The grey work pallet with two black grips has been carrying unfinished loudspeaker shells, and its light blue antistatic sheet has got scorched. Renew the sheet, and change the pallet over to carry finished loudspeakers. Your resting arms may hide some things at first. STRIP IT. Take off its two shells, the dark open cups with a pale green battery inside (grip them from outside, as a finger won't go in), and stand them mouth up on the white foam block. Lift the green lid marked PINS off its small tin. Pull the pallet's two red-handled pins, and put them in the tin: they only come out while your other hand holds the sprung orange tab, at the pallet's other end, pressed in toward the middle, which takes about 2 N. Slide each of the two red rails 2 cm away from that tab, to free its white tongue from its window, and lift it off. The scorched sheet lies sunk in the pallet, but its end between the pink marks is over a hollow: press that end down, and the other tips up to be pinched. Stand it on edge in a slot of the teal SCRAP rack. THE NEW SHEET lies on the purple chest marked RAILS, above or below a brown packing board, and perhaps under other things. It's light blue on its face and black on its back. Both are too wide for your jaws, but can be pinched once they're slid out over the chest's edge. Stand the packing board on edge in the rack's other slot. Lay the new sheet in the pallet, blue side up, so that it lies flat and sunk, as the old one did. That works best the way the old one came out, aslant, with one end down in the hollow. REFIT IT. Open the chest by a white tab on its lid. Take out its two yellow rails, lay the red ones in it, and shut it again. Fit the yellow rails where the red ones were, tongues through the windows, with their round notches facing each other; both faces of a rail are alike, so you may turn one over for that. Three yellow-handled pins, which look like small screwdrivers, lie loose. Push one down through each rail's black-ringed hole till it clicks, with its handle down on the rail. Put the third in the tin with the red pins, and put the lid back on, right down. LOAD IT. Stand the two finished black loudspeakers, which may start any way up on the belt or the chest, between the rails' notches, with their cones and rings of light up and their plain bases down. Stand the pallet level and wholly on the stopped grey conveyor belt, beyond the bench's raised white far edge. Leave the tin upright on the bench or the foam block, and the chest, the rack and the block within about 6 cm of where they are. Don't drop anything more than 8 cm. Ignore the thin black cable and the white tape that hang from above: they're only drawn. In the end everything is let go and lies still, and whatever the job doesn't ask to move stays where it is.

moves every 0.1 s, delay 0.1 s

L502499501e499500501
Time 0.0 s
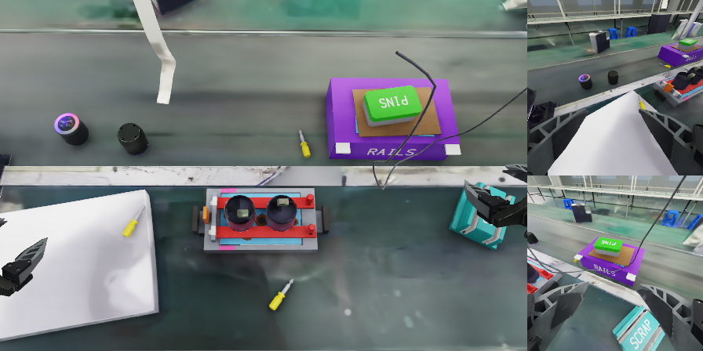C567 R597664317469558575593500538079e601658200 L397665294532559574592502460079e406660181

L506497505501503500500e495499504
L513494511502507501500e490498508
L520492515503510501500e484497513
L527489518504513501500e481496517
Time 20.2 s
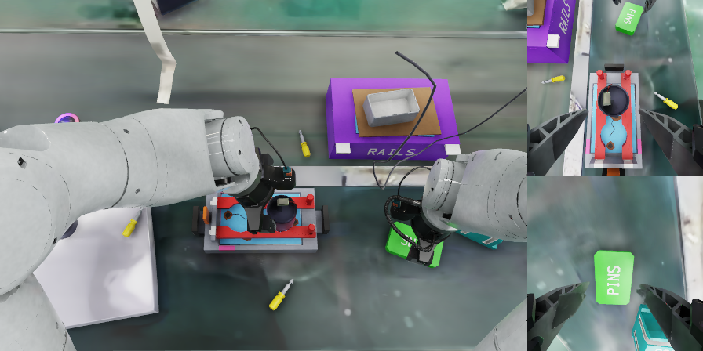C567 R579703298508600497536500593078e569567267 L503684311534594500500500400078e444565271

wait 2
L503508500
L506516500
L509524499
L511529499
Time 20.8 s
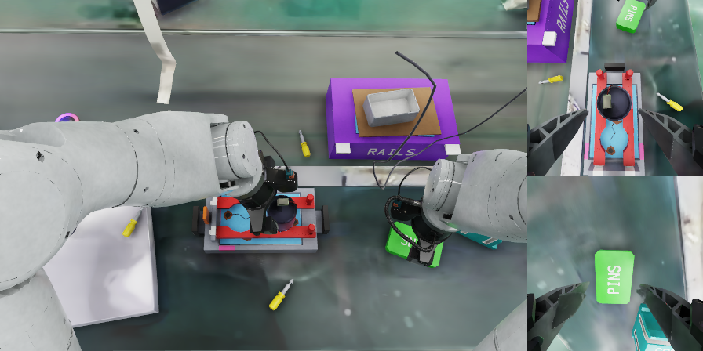C567 R579703298508600497536500593078e569567267 L504688311534594501500501400078e445567274

L509526498
L507521498
L504511499500500500471
L501504499500500500471
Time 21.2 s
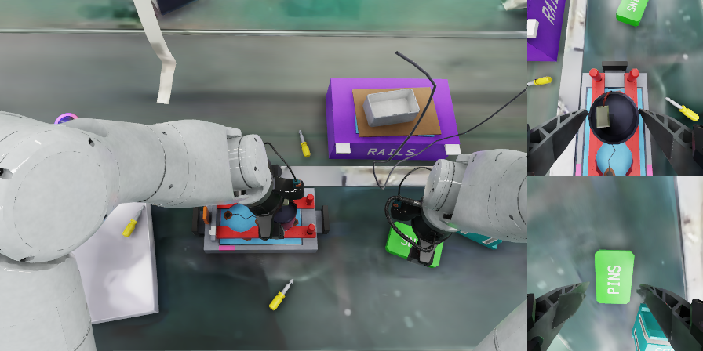C567 R579703298508600497536500593078e569567267 L508698311534594500500500400072e449572279

L500500500500500500483
L500500500500501500489
L500500500500501500489
L500500500500500499489
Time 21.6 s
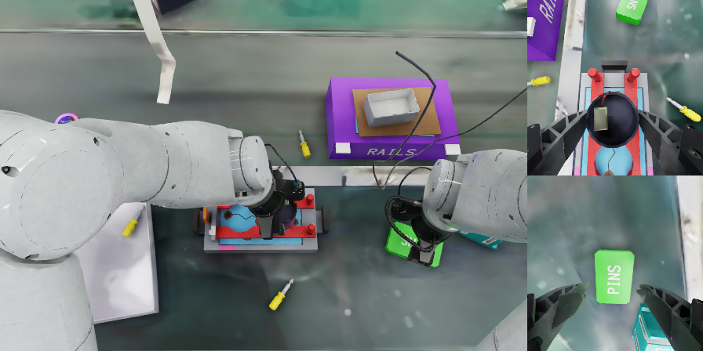C567 R579703298508600497536500593078e569567267 L508698311534594500500500400061e450573280

hold
hold
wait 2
R499494504500499499500 L500491500
R498488508500497498500 L500483500
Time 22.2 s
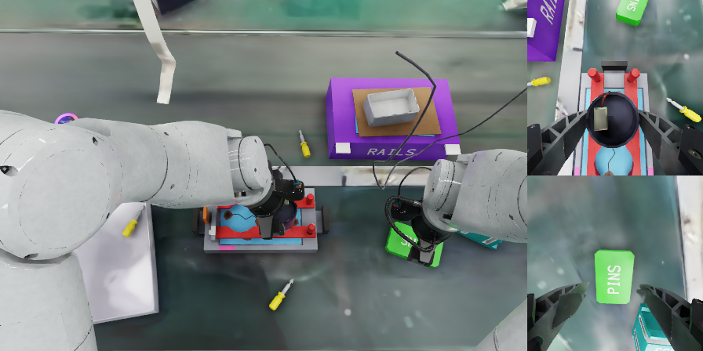C567 R579702298509600496536500593078e568566267 L508698311534594500500500400061e449572279

R496473520500494496500 L486471495
R495461528500492494500 L471464489500501500490
R493453541501489491500 L454463484
R492452545500488490500 L444465481501501500490
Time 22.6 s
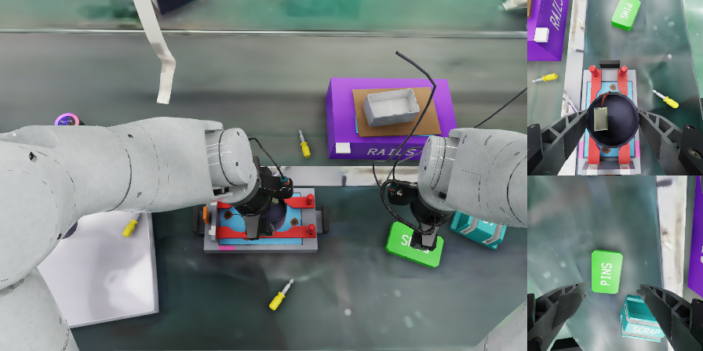C567 R577691306516599496527500596078e561563265 L500687307534594499499500400061e441565270

R489462556500487489500 L437473478500501500490
R487472562500487489500 L436479478
R485488564499487490500 L435488477500500500490
R485497566499488491500 L434494476
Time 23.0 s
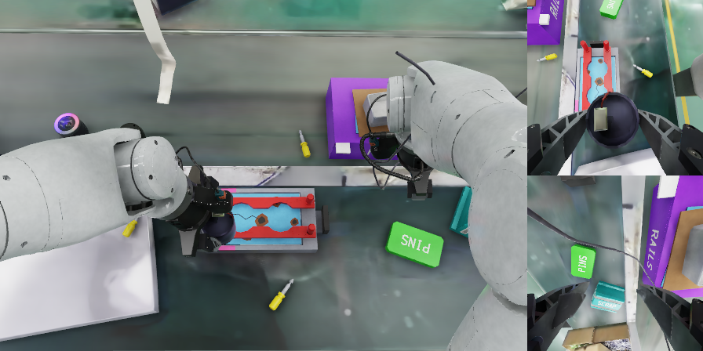C567 R573676327531595500510497599078e548564269 L475677298534594498496500400061e425557252

R485503566499489491500 L433498475500500500490
R485504566499488491500 L433499476
R485505560498489492500 L434502476500499499490
R486505554499491492500 L434504476500499499490
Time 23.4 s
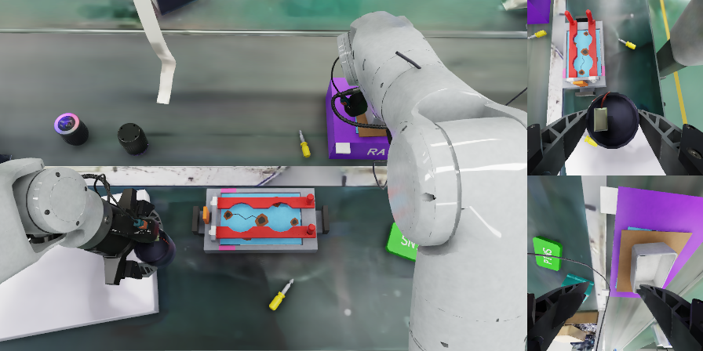C567 R567675353544590504493498600078e539577282 L448676287533594498492500400061e413558235

R491504538500493494500 L435512477500499499490
R494505523499495497500 L435518479500499500490
R498503510 L441522480
R499502503 L446524482500499499490
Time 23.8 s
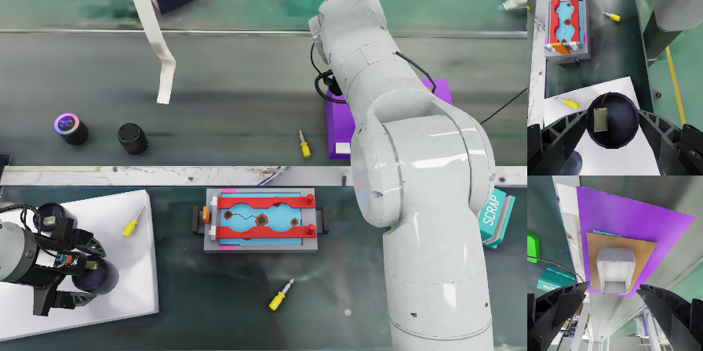C567 R564676367549587508484500599078e535589289 L422682276533594497490500400061e407561226

R499501500 L463522487
L477519492
L491517497
L496518499
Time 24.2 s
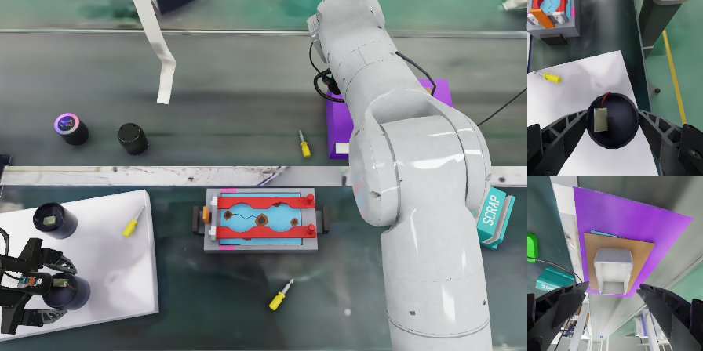C567 R563676367549587508484500599078e534590290 L409690271534594497491500400061e400565227

L499513500
L499508500
L499503501500500501518
L499501501500500501518
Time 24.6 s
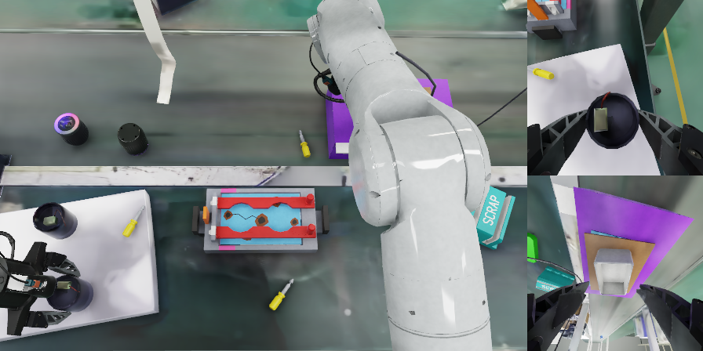C567 R563676367549587508484500599078e534590290 L408695271534594497491500400063e397568229

L500500501500500500514
hold
hold
hold
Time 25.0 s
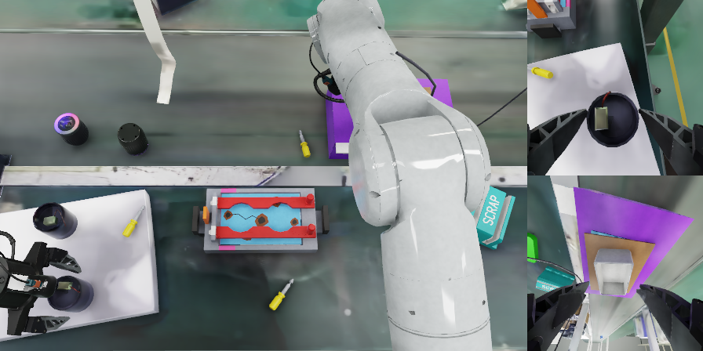C567 R563676367549587508484500599078e534590290 L408695271534594497491500400078e397568229

hold
L498495501
L496489501
L491479502
Re506499500 L488471502
Re506499500 L488476502
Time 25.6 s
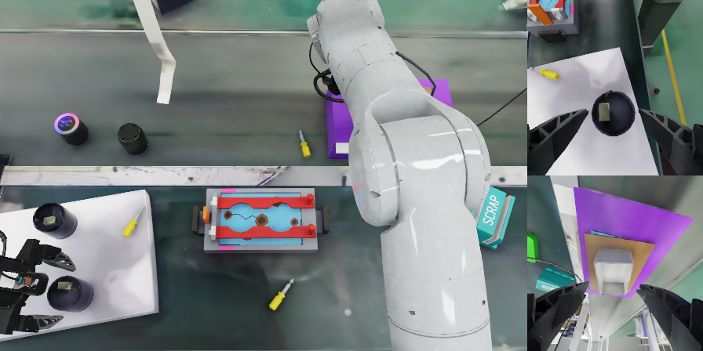C567 R563676367550586508484500599078e535590290 L407689271535594496491499400078e400566227

L491483502
L495492500
L497497500
hold
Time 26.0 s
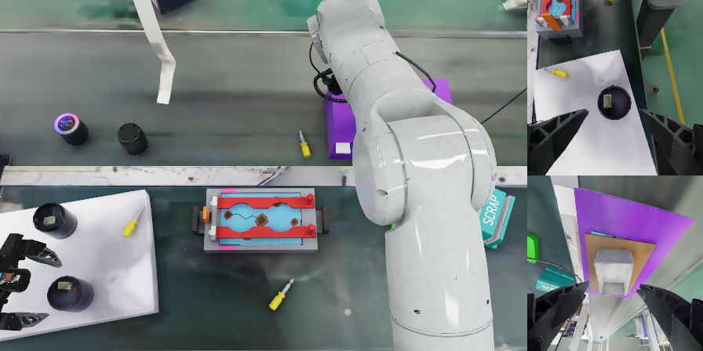C567 R563676367549587508484500599078e536590290 L404684272535594497491500400078e404563225

hold
hold
hold
hold
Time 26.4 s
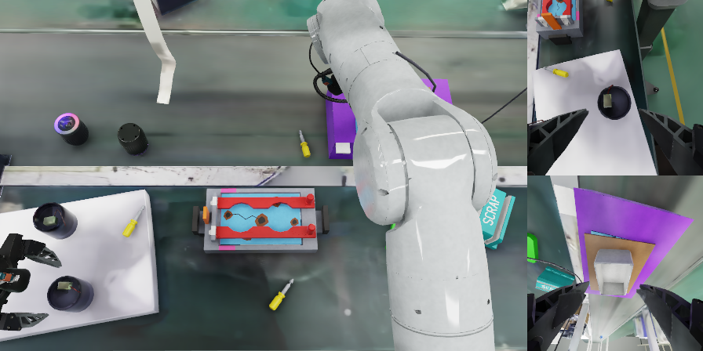C567 R563676367549587508484500599078e536590290 L404683272534594497491500400078e404563225

hold
R505506500
R508512500
R513520500
R516525500
R515523500
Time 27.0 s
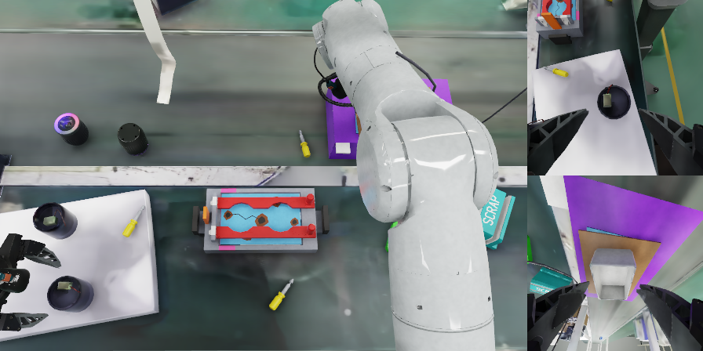C567 R567681368549587508484500599078e538592291 L404683272534594497491500400078e404563225

R511519500
R505510501500501500470
R502504500500501500470
R500500500500500500482
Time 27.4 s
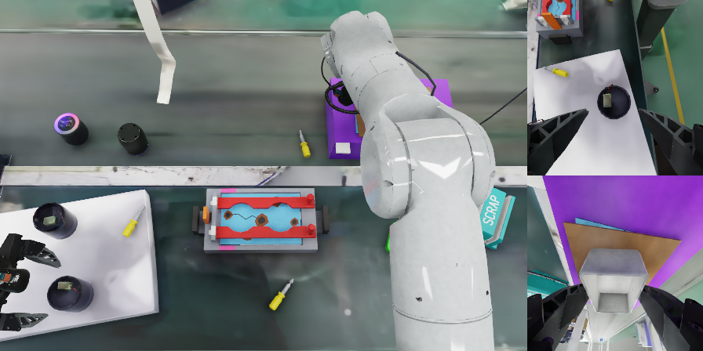C567 R570687368549587507485500599065e539596293 L404683272534594497491500400078e404563225

R500500500500500500487
R500500500500500500487
R500500500500500500487
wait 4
R500492500 L497493500500500500460
R500484500 L495486501500500500460
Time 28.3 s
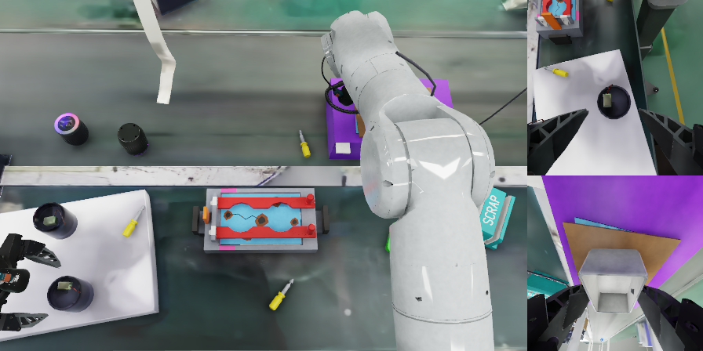C567 R570687368549587507485501599062e539595292 L404683271534594496491499400072e404562225

R495479481 L504480512501498501460
R490480462501502500490 L515477520501498501461
R484486443500503500490 L536488529501499500474
R482491436500503500490 L551502535500499500490
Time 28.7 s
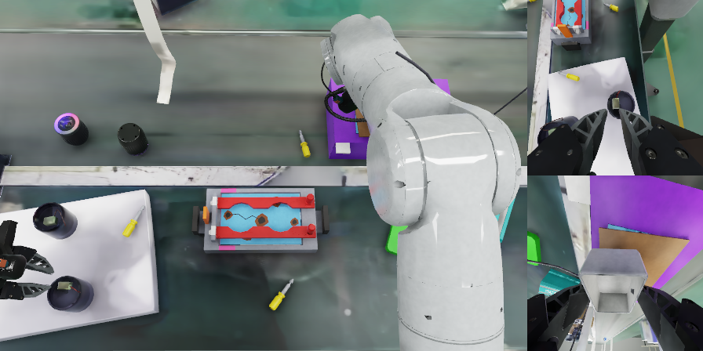C567 R568681357549587506487500599062e538584287 L408675277534594498494500400012e409560226

R480496430499502500490 L560508535
R480496431500502499490 L559508535500500500500
R481496431500502499490 L559508535
R481496431500502500490 L559509535499500500500
